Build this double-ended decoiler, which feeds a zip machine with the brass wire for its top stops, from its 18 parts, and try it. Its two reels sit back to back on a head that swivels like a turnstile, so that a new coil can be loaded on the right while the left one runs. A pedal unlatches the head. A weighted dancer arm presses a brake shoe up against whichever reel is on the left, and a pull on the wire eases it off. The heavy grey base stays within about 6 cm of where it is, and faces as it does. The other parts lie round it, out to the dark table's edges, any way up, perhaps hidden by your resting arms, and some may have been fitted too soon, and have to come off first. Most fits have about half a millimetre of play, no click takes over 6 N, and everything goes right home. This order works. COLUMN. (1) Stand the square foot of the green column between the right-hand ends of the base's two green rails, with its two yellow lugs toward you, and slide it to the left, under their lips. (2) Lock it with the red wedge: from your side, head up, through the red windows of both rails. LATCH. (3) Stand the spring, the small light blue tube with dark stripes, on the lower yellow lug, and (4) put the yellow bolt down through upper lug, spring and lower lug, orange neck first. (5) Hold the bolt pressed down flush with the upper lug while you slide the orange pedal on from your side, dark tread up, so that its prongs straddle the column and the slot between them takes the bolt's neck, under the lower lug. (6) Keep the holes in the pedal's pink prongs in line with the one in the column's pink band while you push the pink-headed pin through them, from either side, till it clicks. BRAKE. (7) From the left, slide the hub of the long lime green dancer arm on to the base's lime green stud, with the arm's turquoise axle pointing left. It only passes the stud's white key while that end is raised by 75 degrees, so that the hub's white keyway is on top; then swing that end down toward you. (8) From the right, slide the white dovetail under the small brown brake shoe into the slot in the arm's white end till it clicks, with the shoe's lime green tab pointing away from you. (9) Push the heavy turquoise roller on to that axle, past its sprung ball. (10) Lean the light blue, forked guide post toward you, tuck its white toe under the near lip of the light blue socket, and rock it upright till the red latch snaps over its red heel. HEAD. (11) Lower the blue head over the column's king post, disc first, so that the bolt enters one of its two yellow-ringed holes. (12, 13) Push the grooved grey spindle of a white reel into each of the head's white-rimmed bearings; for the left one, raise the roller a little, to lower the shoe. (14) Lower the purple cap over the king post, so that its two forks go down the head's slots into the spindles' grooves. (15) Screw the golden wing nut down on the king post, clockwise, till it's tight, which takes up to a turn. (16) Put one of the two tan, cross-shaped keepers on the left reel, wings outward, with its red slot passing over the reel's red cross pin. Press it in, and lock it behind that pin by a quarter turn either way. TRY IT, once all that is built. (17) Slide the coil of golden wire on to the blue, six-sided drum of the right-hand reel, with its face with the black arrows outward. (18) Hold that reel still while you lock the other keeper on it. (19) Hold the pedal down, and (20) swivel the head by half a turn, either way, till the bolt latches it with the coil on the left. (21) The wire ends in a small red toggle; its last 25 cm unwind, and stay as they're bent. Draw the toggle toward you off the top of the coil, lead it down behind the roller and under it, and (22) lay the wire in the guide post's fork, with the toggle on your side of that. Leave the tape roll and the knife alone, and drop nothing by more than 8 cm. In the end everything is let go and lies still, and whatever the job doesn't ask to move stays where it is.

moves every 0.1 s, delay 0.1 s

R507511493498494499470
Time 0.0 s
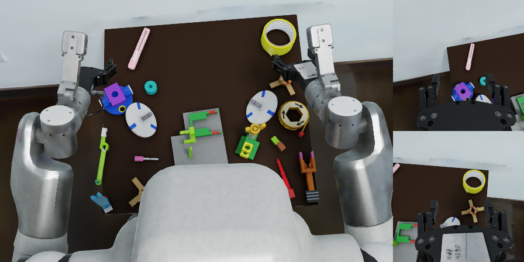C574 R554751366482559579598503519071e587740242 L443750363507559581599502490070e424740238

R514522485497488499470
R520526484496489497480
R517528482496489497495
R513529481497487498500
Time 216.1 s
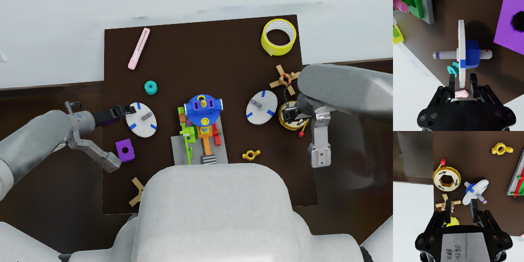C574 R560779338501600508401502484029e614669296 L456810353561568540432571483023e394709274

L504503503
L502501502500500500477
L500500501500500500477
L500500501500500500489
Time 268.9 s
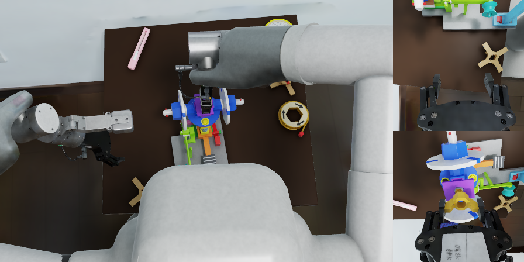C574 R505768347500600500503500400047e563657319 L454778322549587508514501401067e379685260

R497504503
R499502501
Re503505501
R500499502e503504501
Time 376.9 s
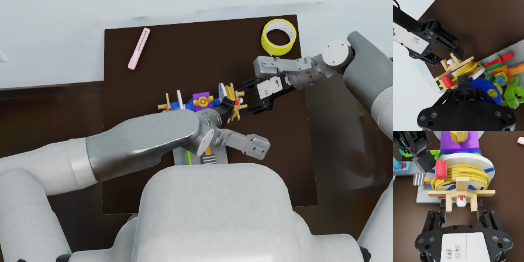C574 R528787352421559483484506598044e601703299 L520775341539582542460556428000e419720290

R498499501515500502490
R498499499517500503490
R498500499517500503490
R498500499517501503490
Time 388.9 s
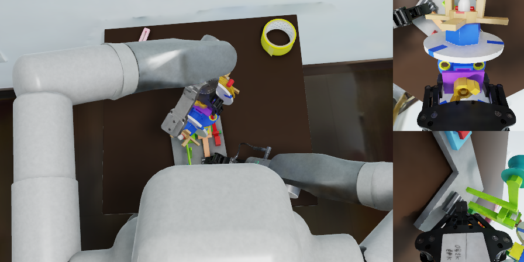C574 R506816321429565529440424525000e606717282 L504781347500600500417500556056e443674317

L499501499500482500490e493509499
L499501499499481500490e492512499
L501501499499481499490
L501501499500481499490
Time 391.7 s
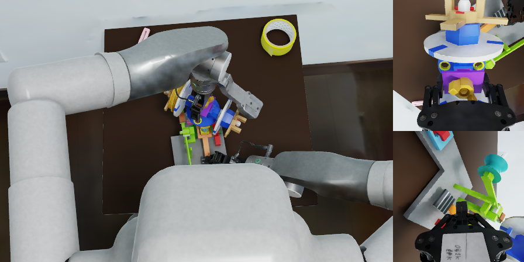C574 R506808320429565528440424525000e610713282 L503781347500600500459500409056e438682316

R500498503 L502501499500481499490
R500498503 L502501499499481499490
R501499502 L502501500499481499490
L502501500500482499490
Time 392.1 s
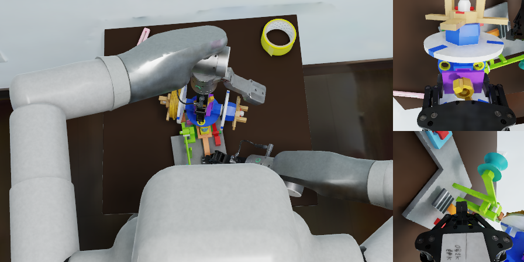C574 R506807321429565528440424525000e610713282 L504781347500600500490500400056e438687315

L502501499500484499490
L502501499500488499490
L502501500500490499490
L502501500500491499490
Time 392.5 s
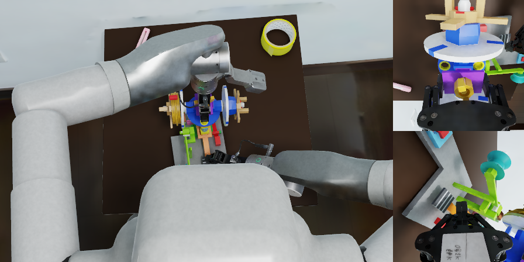C574 R506807321429565528440424525000e610713282 L504781347500600500510500401056e437690314

L502501500500491499490
L501500500500496500490
hold
hold
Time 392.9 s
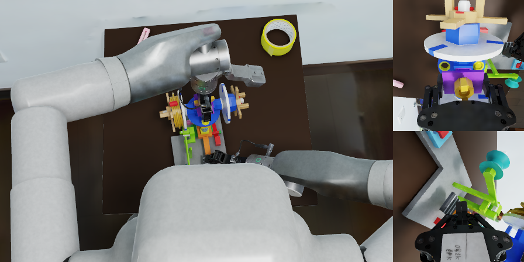C574 R506807321429565529440424525000e610713282 L504781347500600500518500402056e438688314

hold
hold
R510490503 L501501500500500500514
R521480506 L501501500500500500511
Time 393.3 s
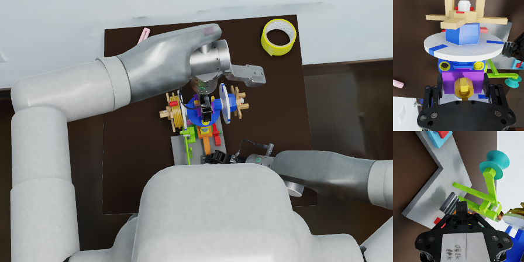C574 R507807321429565528440424525000e611712281 L504781347500600500518500402057e438688314

R522480508 L501500500500500500508
R524483509 L500490501500501500500
R529484509 L500480501501502500500e499476504
R531486511 L500476502501502500500e499472504
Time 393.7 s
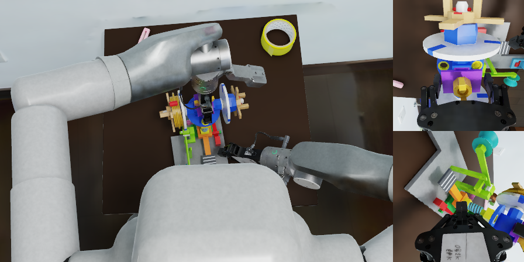C574 R516799324429565528441424525000e617704279 L504779346501600499517499402066e437686315

R530486510 L495475504502501497500
R531485510 L495473501501500493500
R530485510 L494474501500499492500
R530485510 L493481502500499489500e471483494
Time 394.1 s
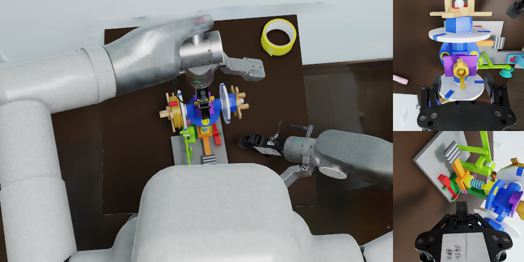C574 R528793328429565528440424525000e623697275 L503769346506600500516499401066e431679314

R531485510 L491487501500499487500e466486491
R531486511 L484491503501499490500
R531487511 L486493500500499489460
R532486511 L487494499500499487460
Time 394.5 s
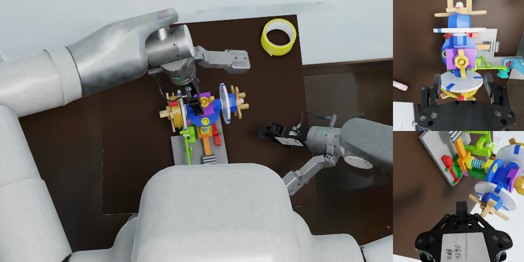C574 R542786332429565528441424525000e627690270 L499764346526597501516497401054e417675309

R531486511 L487495499500498488471
R531486512 L486497499499498488489
R532485511 L486497499499499487500
R532486511 L485498499500498488500
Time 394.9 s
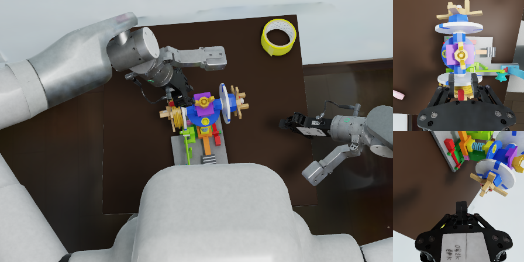C574 R552781336429564528441424525000e629686267 L495762346542591502517494402025e406677303

R519493507 L483499498499498486500
R506499503 L482499498499499483500
L478501500499498482500
L477503500499497482500
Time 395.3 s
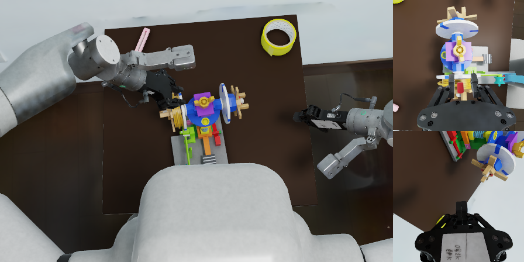C574 R559778339429565529441424525000e629684265 L490761345562579502516490402025e396680293

L484504501499497491500
L487505501498498492500
L490502500499500488500
L484506501499498490500
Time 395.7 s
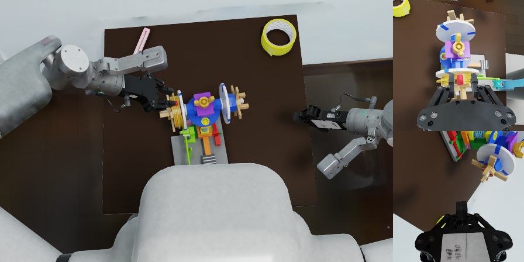C574 R558778339429565529440424525000e629684265 L484762345575566502515487402025e391683287

L490504501499498495500
L494503501500499495500
L495502501500500493500
L492506501499499494500
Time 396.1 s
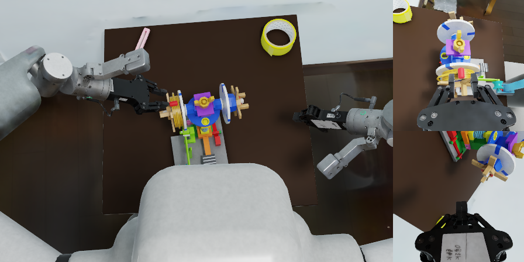C574 R558778339429565529440424525000e629684265 L481763344582557503514485402025e390686284

L493505501499499494500
L493505500499499493500
L495504501500499495500
L498502501
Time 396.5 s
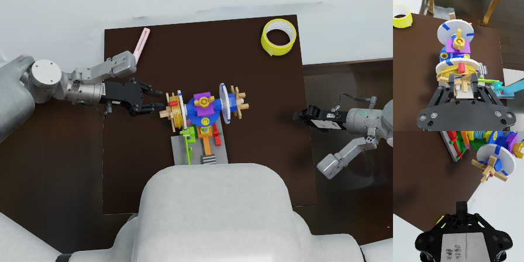C574 R558778339429565529440424525000e629684265 L478765344587550503514483402025e390689283

hold
hold
hold
hold
hold
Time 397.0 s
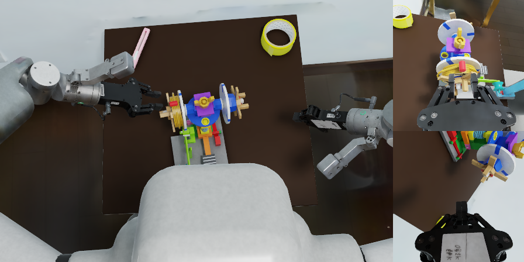C574 R558778339429565529440424525000e629684265 L478765344587549504514483402025e390690283

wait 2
L506504500497500500500
L511508499495500500500
L512508498495500500500
L509507498496500500500
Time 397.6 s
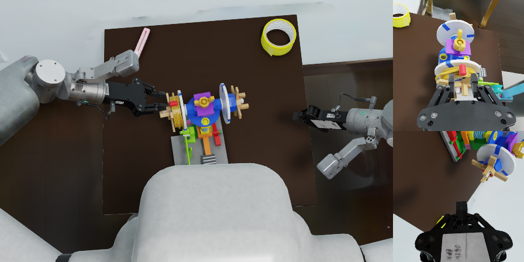C574 R558778339429565529440424525000e629684265 L482767345587548502514478403025e392691285

L507505499
L505504499498500500500
L504504500
L505504499
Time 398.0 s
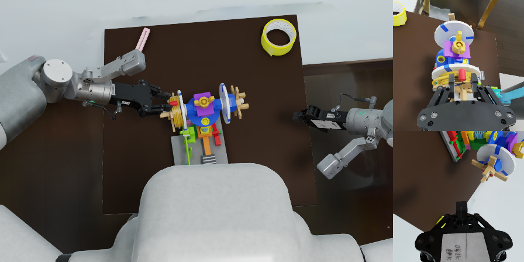C574 R558778339429565529440424525000e629684265 L484769345588548500514475404025e393692287

L506504499
L506504499499500500500
L503503499499500500476
L501502500500500500476
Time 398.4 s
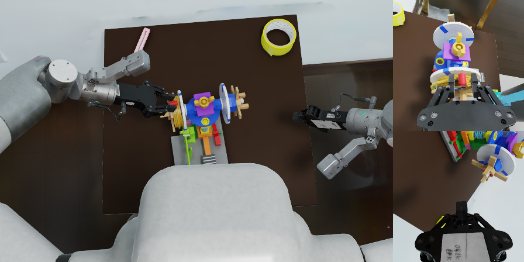C574 R558778339429565529440424525000e629684265 L486770344588548500514474404013e395693288

L500502500500500500487
L500501500500500500490
L500501499500500500490
L500500499500500500490
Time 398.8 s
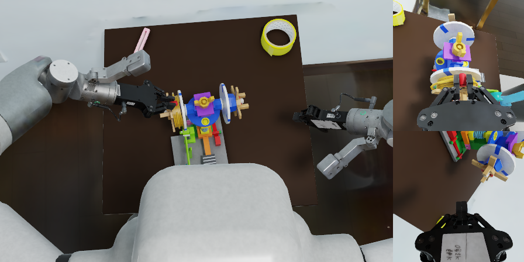C574 R558778339429565529440424525000e629684265 L486770345588548500514474404011e394693287

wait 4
L500500495508500501490
L501499491516500502490
L501497487518501502490
L502497486518501502490
L502497482518500501490
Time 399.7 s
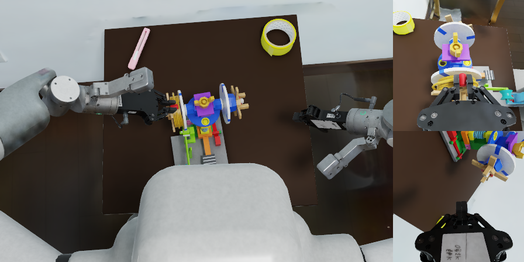C574 R558778339429565529440424525000e629684265 L487770342586550511514498401011e390691282

L503498478518500501490
L503502474517500501490
L505504472517501501490
L504510473517501502490
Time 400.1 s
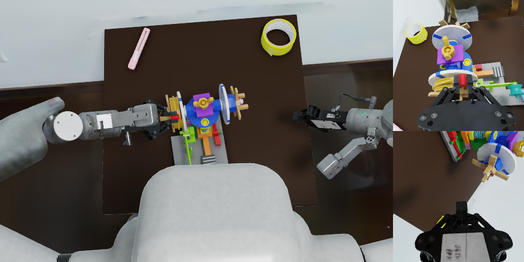C574 R558778339429565529440424525000e629684265 L488770335584548526514527405011e386690275

L504514475517501502490e496511485
L504519475516501501490e499515488
L503521477515500501490
L503527480509500501490
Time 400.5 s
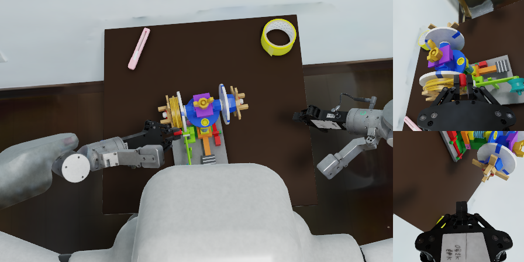C574 R558778339429565529440424525000e629684265 L489775327582542539512553416011e385694270

L503532483503501501490
L502534488
L501534490
L500534491
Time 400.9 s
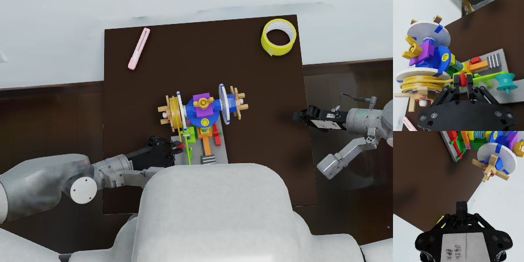C574 R558778339429565529440424525000e629684265 L490786322582540541512558420011e388701271

L500535493
L500536495
L500535495
L500533492494500500490e513520498
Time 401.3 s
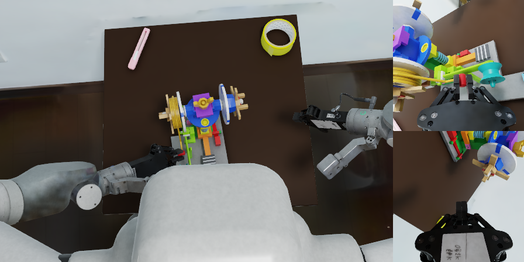C574 R558778339429565529440424525000e629684265 L490800321582540541512558420011e393709273

L500533490489500500490e512518498
L501524487485500499490
L502516483482500499490
L503509478481500498490
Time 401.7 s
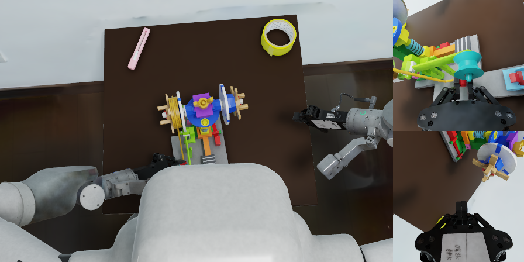C574 R558778339429565529440424525000e629684265 L491809316583545533513542410011e397713273

L503505473482501498490
L503499474482501498490
L501494477481501499490
L501489483481501499490
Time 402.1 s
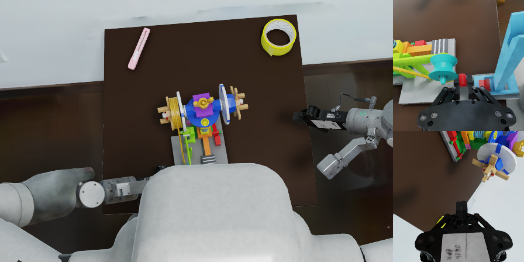C574 R558778339429565529440424525000e629684265 L493810306585549520515515402011e396712273

L501486486482501498490
L500479491484501498490
L499474495485501499490
L499470500488500499490e488486494
